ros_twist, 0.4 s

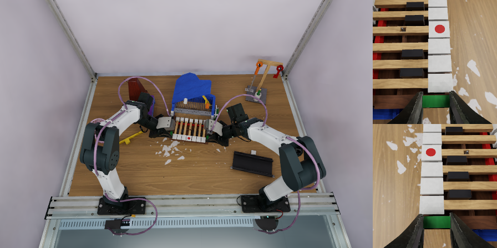R 276 -76 98, 9 72 -69, 99 -14 -1, 24. L 302 101 98, -11 -70 -70, -99 14 1, 24. Camera -146 26 968, 50 0 -87, -1 -100 -1

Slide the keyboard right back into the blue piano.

right_twist: {linear: {x: 0.002, y: 0.000, z: 0.001}, angular: {x: 0.00, y: 0.00, z: 0.00}}
right_gripper: {position: 0.018}
left_twist: {linear: {x: 0.001, y: 0.002, z: 0.001}, angular: {x: 0.00, y: 0.00, z: 0.00}}
left_gripper: {position: 0.019}
